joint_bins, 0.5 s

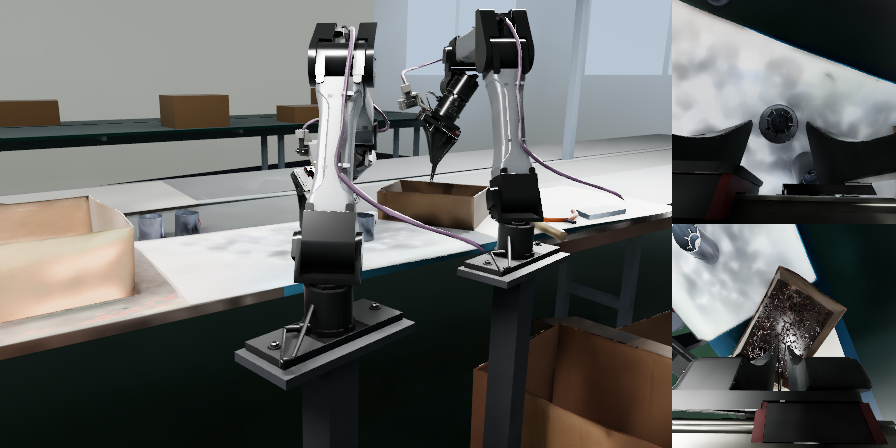R joints -39 112 101 -79 -33 -89, 325 -416 144, 34 42 -84, 77 -64 -1, 14. L joints -51 122 83 -17 -39 -43, 382 -96 42, 77 6 -64, 8 -100 1, 84. Camera -513 713 331, 70 -67 -24, -69 -72 0

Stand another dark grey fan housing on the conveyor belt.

128 131 151 109 128 128 38 128 127 126 131 128 128 130
